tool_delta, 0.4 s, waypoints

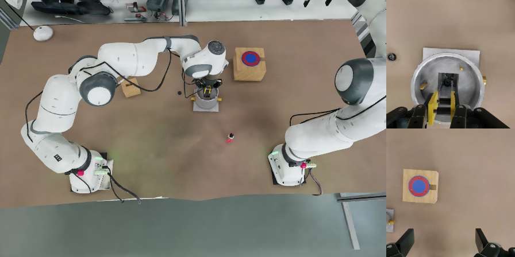R 517 651 808, 1 100 5, 100 -2 6, 87. L 85 1015 622, -2 100 7, 100 2 2, 32. Camera 1160, 1 93 36, 100 -1 0

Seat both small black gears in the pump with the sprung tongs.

L499506505501499489468
